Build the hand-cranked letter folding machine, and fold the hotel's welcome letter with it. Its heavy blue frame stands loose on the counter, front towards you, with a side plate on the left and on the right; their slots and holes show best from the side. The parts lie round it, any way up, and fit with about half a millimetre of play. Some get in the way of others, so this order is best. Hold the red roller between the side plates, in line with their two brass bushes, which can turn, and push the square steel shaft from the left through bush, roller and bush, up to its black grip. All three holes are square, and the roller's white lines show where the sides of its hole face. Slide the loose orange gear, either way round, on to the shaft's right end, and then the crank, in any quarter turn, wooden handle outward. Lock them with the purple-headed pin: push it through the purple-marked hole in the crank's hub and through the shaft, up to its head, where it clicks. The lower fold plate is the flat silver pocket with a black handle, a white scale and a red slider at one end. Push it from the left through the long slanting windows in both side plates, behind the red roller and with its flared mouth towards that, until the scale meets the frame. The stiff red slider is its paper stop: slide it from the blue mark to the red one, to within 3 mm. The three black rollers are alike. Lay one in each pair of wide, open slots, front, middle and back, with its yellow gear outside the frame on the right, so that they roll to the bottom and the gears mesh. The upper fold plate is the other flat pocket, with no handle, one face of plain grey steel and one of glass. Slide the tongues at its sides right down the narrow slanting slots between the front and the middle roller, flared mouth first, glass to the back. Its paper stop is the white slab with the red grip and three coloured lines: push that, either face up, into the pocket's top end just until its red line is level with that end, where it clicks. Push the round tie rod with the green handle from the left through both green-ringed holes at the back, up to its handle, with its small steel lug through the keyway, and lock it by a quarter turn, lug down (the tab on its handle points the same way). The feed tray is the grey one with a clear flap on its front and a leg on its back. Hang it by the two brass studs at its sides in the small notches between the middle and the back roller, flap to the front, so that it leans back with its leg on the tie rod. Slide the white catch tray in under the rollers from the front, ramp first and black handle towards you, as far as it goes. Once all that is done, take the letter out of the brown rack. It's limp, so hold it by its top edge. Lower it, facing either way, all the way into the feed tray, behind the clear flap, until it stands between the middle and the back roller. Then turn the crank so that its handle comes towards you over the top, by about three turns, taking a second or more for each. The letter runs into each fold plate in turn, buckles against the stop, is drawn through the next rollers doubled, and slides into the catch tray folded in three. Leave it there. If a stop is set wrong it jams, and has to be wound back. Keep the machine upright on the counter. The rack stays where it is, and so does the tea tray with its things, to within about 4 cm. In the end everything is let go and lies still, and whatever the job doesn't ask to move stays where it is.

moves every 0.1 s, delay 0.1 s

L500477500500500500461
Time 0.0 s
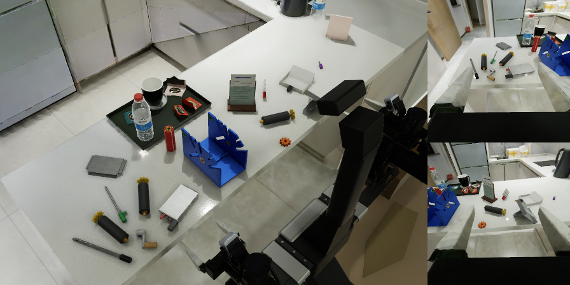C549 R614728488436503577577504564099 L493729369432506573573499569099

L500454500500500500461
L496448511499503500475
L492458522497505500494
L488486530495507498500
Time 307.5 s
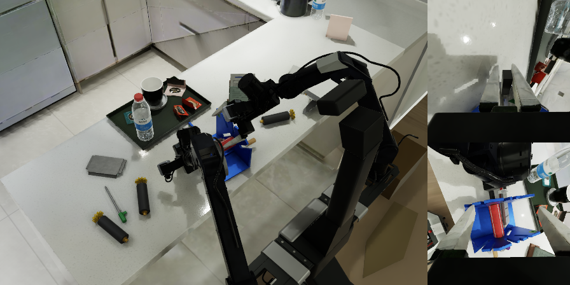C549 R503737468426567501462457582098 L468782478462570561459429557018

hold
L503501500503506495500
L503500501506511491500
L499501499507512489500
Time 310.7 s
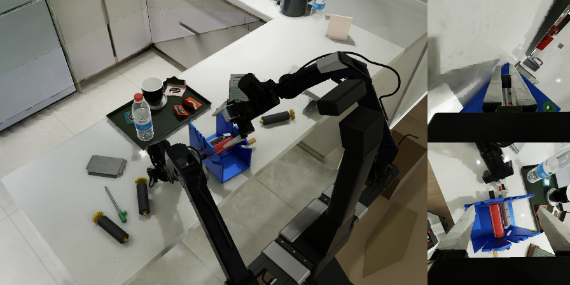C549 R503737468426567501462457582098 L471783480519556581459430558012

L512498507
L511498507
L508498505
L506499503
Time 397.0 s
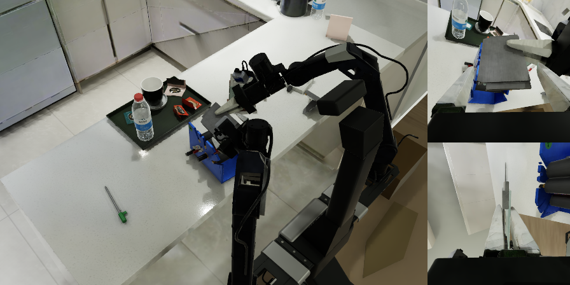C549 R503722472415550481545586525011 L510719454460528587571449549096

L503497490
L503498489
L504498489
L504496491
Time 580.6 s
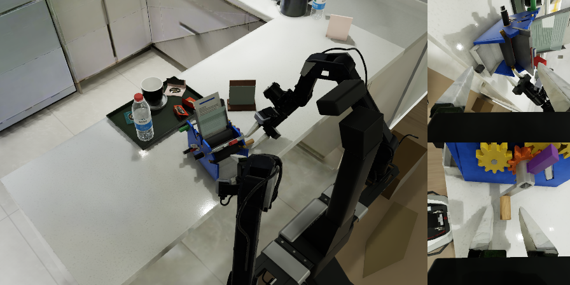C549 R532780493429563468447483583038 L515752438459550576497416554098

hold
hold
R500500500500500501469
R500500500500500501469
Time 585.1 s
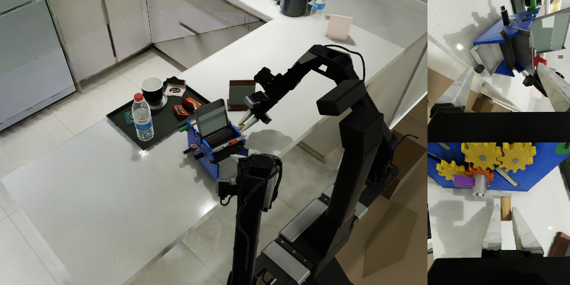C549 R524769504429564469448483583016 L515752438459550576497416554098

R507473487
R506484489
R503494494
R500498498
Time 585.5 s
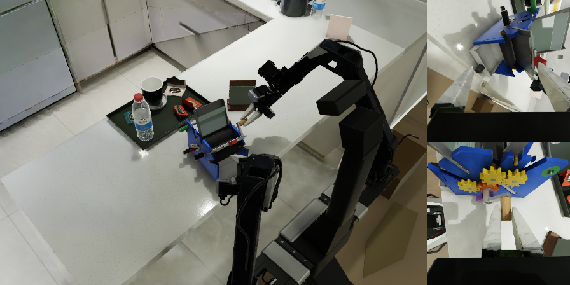C549 R526762501429563469448482583016 L515752438459550576497416554098

hold
hold
R505495491
R510492482
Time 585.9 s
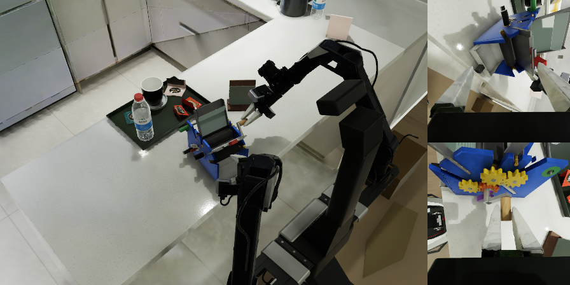C549 R526762501429563469448482583016 L515752438459550576497416554098

R515496475
R516503473
R515510476
R514517476
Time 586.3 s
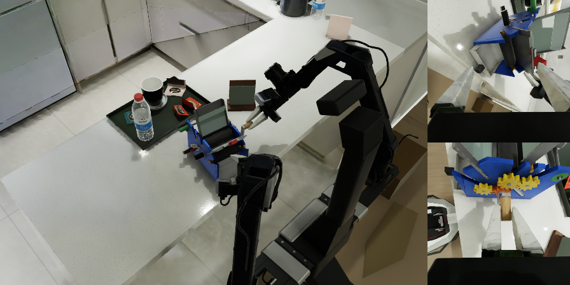C549 R531760493428562470448480583016 L515752438459550576497416554098

R511524481
R508529485
R503531494
R499529501
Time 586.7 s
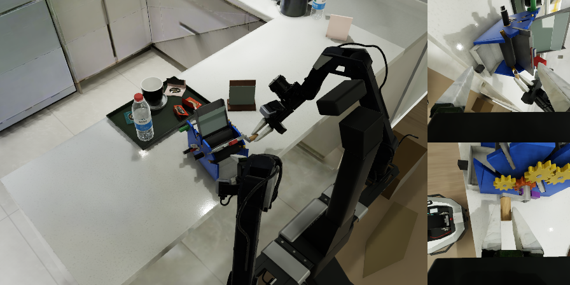C549 R535769487429563468447483583016 L515752438459550576497416554098

R494526508
R492523513
R489518517
R487514520
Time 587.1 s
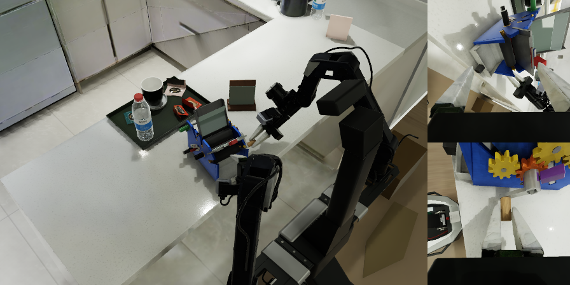C549 R533778490429563469448482583016 L515752438459550576497416554098

R485507523
R484501524
R485493523
R486488522
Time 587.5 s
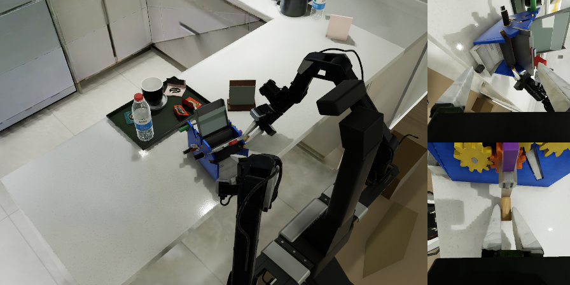C549 R528780498429563468447483583016 L515752438459550576497416554098

R488481519
R489476516
R493472510
R496469505
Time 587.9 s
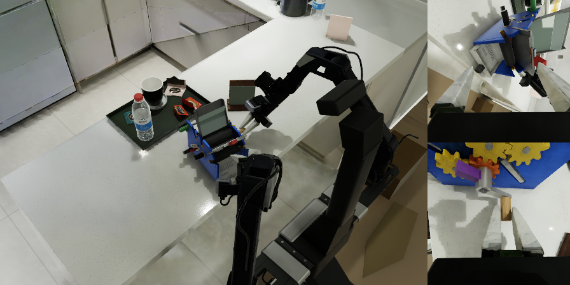C549 R525775503430564468447484583016 L515752438459550576497416554098

R500468498
R505471491
R509477484
R512482480
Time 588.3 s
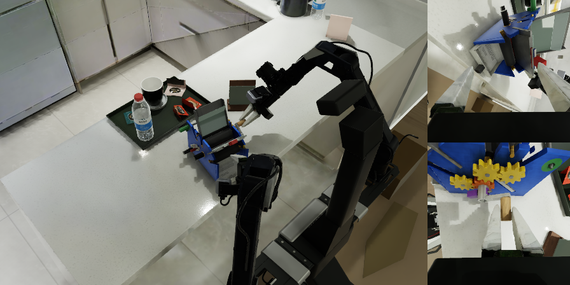C549 R525764503429563470448482583016 L515752438459550576497416554098

R514491476
R515498475
R515506475
R514512476
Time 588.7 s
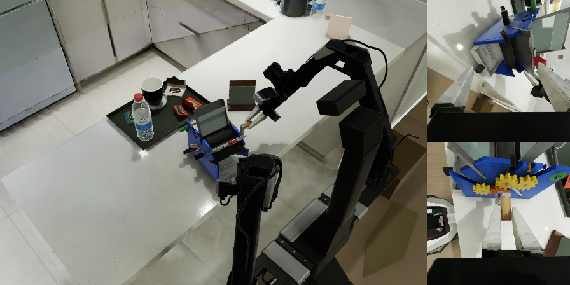C549 R530760494428562470449480583016 L515752438459550576497416554098

R512520479
R510526482
R505530490
R502531496
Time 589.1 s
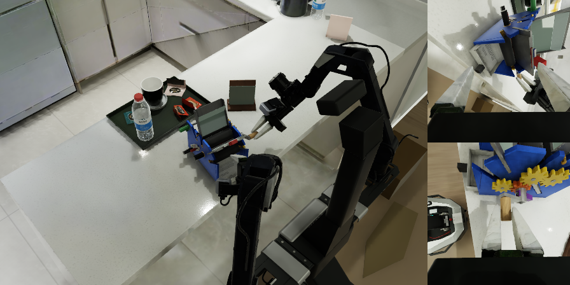C549 R535767487429563468447483583016 L515752438459550576497416554098

R497528504
R494523508
R495515507
R495510508
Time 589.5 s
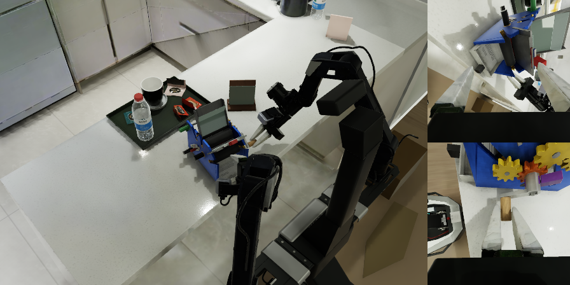C549 R534777489429563469448482583016 L515752438459550576497416554098

R494508509
R493507510
R494506509
R495504507
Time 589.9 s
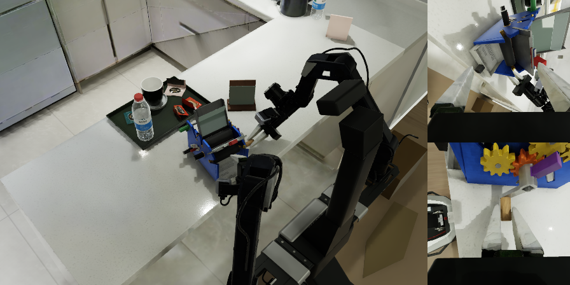C549 R532780492429563469448482583016 L515752438459550576497416554098

R495503506
R496503506
R495503507
R496502506
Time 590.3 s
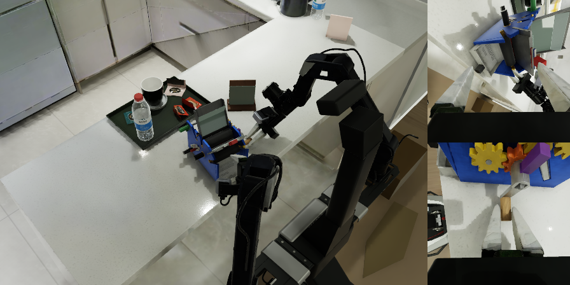C549 R530781494429563469448482583016 L515752438459550576497416554098

R497502504
R499501501
hold
hold
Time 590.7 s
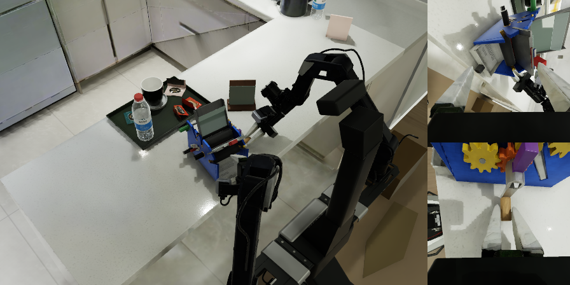C549 R530781495429563469448482583016 L515752438459550576497416554098

hold
R500501500500500500524
R500501500500500500524
R500501500500500500515
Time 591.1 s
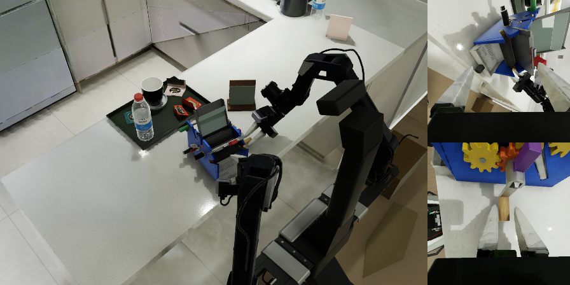C549 R530781495429563469448482583031 L515752438459550576497416554098

hold
hold
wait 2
R511488505
R523478510
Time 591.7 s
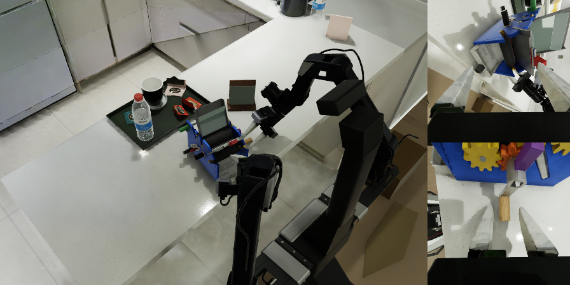C549 R531781494430563468446482582039 L515752438459550576497416554098

R527467514
R524463515
R519461510
R514460509
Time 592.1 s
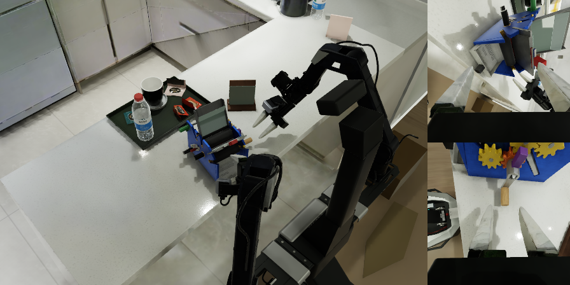C549 R540769498430564468447483583039 L515752438459550576497416554098

R507473506
R502488504
R501499501
R502501501
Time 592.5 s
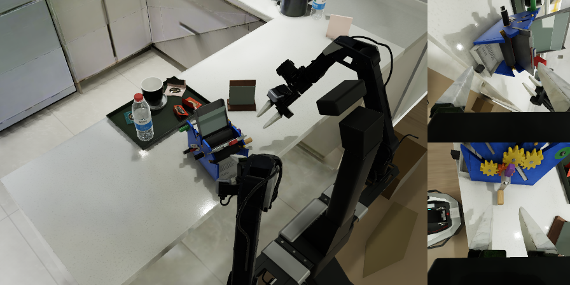C549 R542761500429563469447481583039 L515752438459550576497416554098

R501501501
hold
hold
hold
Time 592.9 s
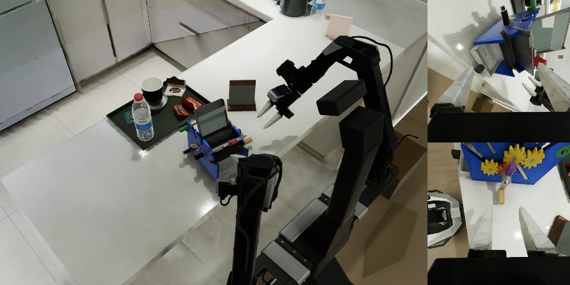C549 R542761500429563469447482583039 L515752438459550576497416554098

hold
hold
hold
hold
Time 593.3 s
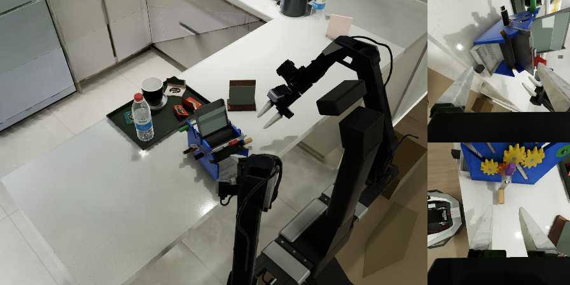C549 R542761500429563469447482583039 L515752438459550576497416554098

hold
hold
hold
hold
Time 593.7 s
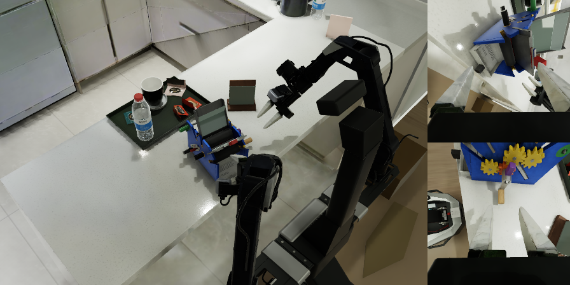C549 R542761500429563469447482583039 L515752438459550576497416554098

hold
hold
hold
hold
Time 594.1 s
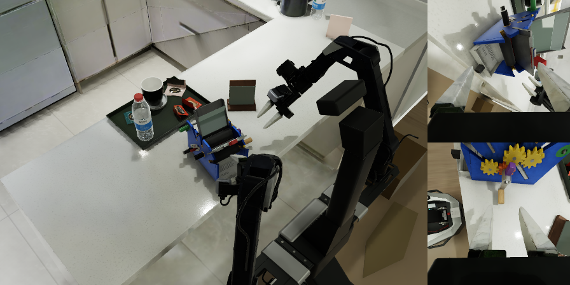C549 R542761500429563469447482583039 L515752438459550576497416554098

done
